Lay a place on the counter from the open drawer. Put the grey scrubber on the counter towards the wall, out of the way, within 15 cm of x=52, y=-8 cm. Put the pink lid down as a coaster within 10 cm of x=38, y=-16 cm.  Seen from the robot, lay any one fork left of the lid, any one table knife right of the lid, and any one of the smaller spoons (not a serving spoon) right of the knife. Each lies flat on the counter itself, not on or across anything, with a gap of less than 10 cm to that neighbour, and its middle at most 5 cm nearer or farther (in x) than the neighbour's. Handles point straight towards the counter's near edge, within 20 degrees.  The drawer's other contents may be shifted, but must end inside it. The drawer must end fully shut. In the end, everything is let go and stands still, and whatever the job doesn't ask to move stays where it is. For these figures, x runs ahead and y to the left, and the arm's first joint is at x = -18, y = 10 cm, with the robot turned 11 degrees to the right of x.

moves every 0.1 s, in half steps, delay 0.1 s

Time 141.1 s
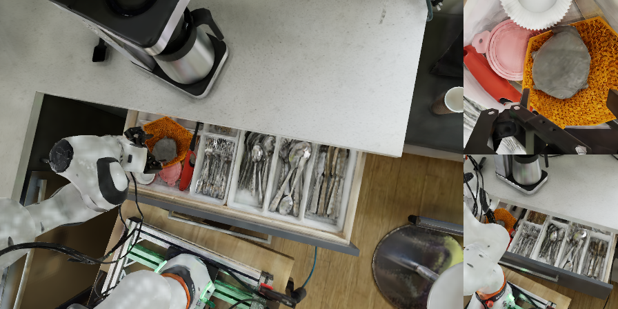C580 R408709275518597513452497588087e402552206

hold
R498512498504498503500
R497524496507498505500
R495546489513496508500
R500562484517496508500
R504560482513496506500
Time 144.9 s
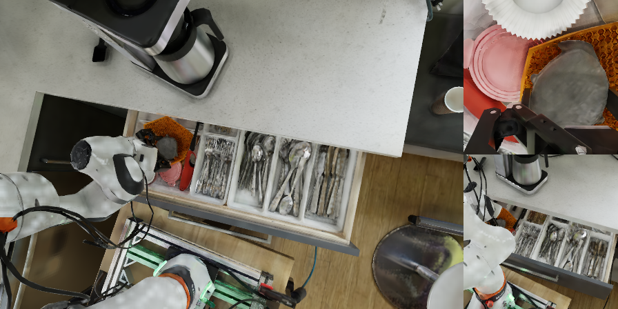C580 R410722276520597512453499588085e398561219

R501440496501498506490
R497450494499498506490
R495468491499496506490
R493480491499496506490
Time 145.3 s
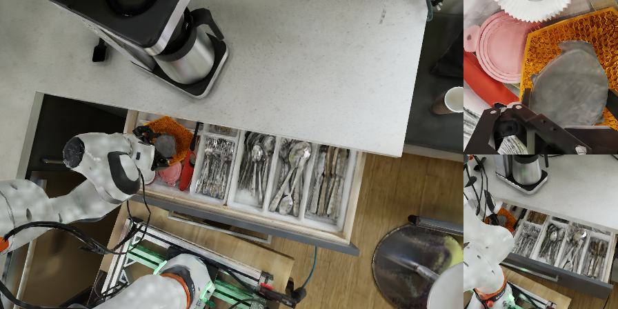C580 R411715277520597512454498589085e402556214

R493488493499496504490
R495492493499496504490
R495492495499494504490
R494492497501494504490
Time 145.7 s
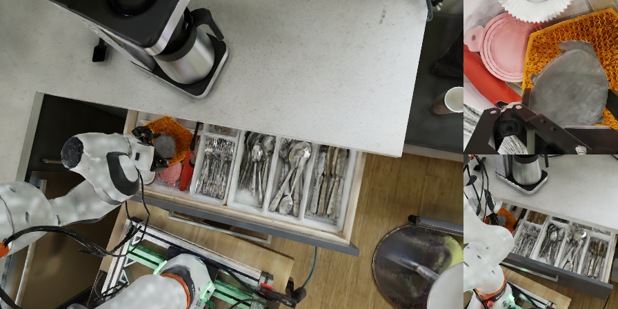C580 R411714277520597512454498589085e403554213

R494492497
R496494499
R498496502
hold
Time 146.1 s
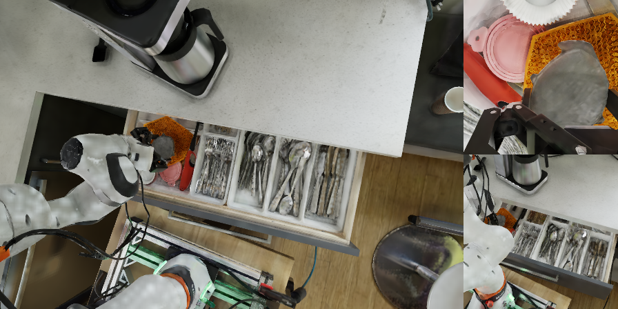C580 R410713276518598512452498588085e404554212

R501500504
R501502504
R501502504
R502502502
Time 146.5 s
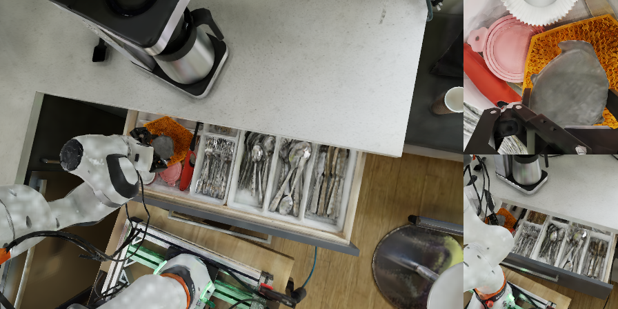C580 R410713276517598513452497587085e405553212

R502502502
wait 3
R508492501
R514480500
R535446495
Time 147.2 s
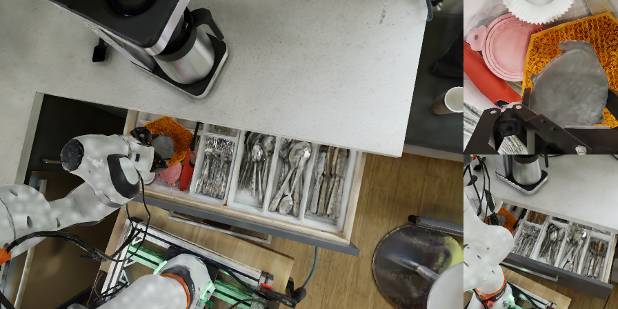C580 R411712276517598513452497588085e406553211

R548414488
R574390476494498503490
R592380462489498509490e832442387
R621392454484496516490e882472371
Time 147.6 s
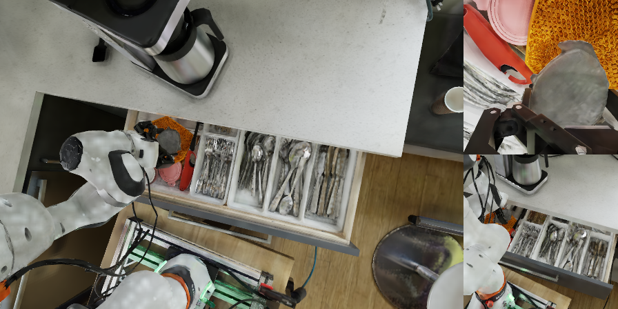C580 R421702279521596516449496586085e415548204

R651402454483494520490e893510349
R676408463485492524490e864544325
R677410477490492531490e808572307
R658414497494488533490
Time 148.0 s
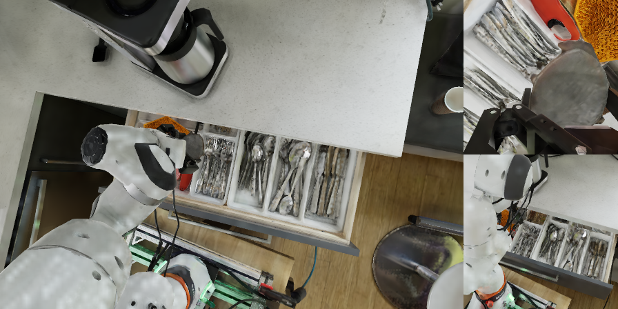C580 R444692273519598507446505584085e451545191

R654422508494486527490
R660438525493484519490
R664450540490484513490
R661462566489486507490
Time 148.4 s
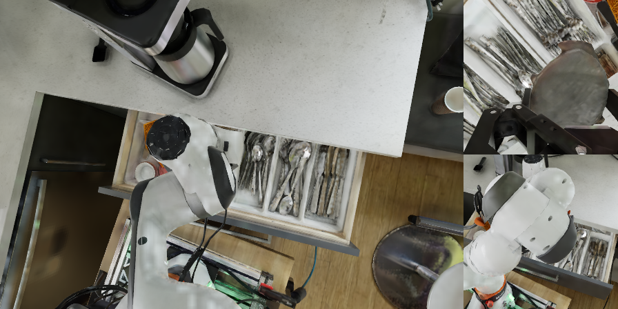C580 R469681274504600507440497580085e478555170

R658470586487488504490
R645480610488488500490
R636488627488490498490e543538629
R626494642488492496490e540548642
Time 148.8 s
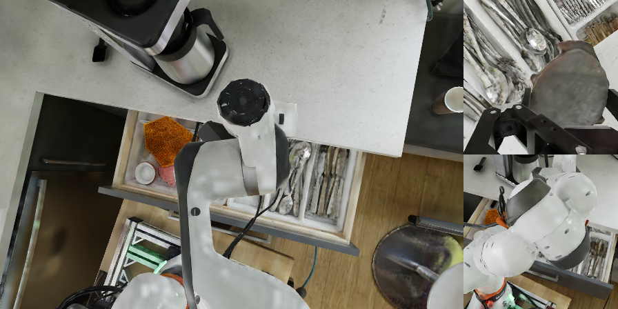C580 R491678286498600506435495576085e488562175

R622496647488492496490
R619498651490494497490
R617500651490494499490
R617504649492496501490
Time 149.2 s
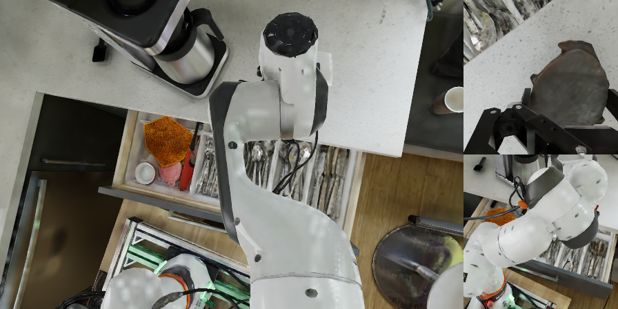C580 R508678308500600504431497572085e493571194

R616508647492496501490e508610654
R608510631492496501490e492608648
R595508618492498501490
R572508592492500501490
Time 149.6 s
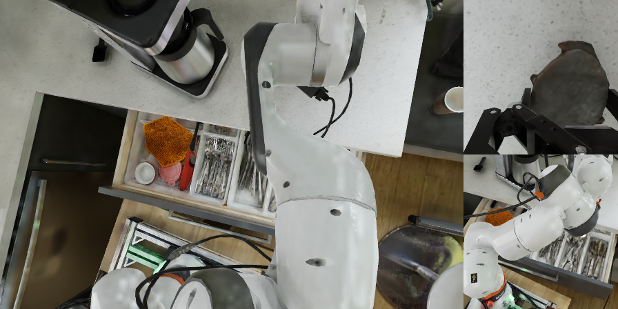C580 R523680328500600504428497569085e496584212

R557510572492500501490
R537522543492502501490
R525530522492502501490
R517532506492504499490
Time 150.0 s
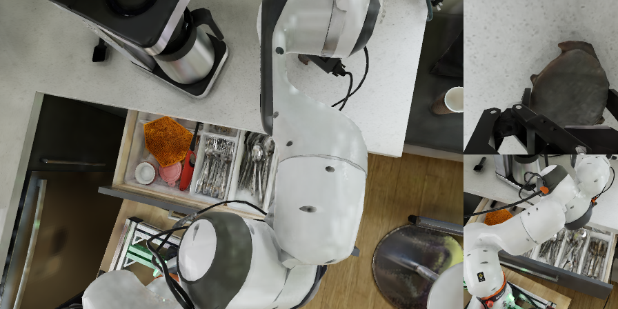C580 R530684340499600504427497568085e494595225

R515530496492504499490
R513522492492504497490
R513514494493502495490
R513508496493502493490
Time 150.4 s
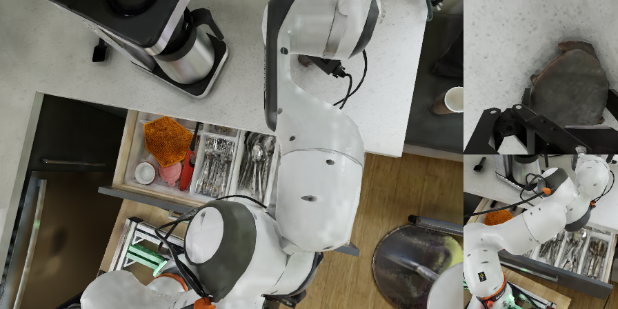C580 R530690340497600503427495568085e494600227

R512506498495502493490
R512500498495502493514
R512500498495502493500
R512500498495502493500
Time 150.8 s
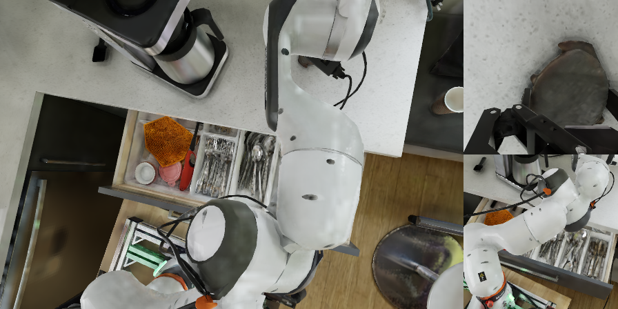C580 R530691340496600503427495568086e494601227

R514500498495502491500
R514496498495502491500
R512496498495502493500
R508496497495504495500
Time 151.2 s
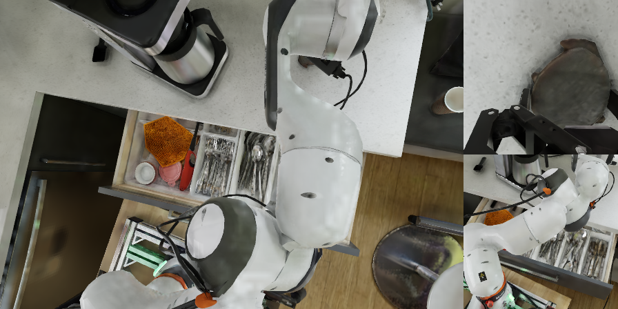C580 R531692340498600502427497568087e494601228

R505496495496504497500
R501496492
R499498492
R499498492
